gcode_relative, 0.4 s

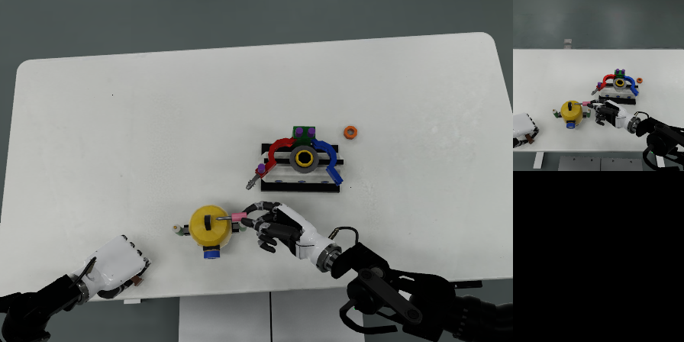R 329 52 140, 31 89 34, 69 4 -72, 14, tips -41 131 186, -46 167 205, -49 122 152, -69 128 142, -89 134 133. L 230 273 11, -20 -20 -96, 72 -70 0, 14, tips 37 103 197, 41 153 209, 44 111 155, 65 115 148, 87 119 142. Camera 158 27 959, 30 0 -95, 0 -100 0

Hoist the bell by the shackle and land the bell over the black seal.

T1 G91 G1 X0.0 Y0.0 Z0.0 A0.0 B0.0 C0.0 S0.0
T2 G91 G1 X-0.6 Y-0.1 Z14.0 A0.0 B0.1 C0.0 S0.0
